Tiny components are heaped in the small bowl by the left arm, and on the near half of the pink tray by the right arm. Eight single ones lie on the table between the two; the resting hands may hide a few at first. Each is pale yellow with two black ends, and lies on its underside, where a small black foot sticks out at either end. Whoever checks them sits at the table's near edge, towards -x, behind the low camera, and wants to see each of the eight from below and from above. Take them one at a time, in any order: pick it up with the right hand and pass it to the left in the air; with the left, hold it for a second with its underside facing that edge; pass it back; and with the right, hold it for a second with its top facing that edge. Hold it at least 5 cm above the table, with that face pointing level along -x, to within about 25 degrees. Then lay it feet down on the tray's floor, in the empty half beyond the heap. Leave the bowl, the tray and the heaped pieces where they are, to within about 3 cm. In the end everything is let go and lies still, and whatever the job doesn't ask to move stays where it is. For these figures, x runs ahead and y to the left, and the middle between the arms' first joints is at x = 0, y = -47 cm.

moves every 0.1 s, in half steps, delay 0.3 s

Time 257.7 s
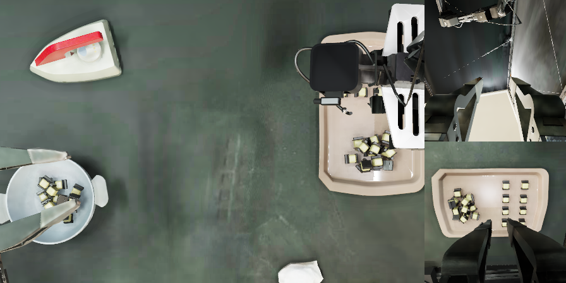C586 R550680277488599502500498600022 L472623249593467519480499598042

hold
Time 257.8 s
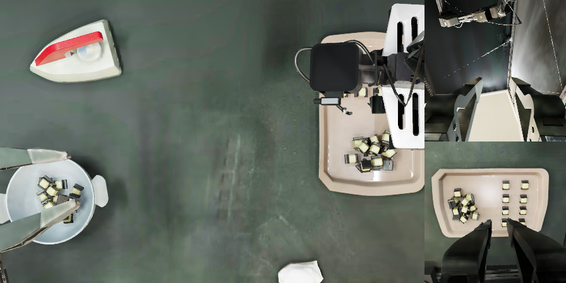C586 R550680277488599502500498600022 L472623249593467519480499598042

done
